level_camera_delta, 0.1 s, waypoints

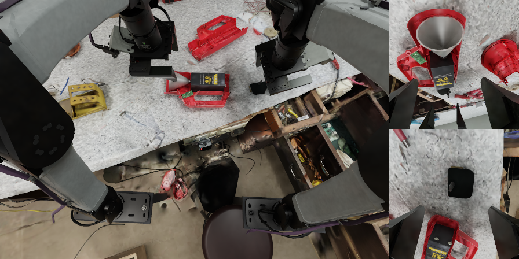R 197 464 311, 25 95 21, 21 15 -96, 86. L -69 423 331, 5 99 12, 4 -12 99, 86. Camera 543, -2 95 31, 100 2 0

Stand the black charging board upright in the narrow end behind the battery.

R500510506502499502500 L500500500500499500501
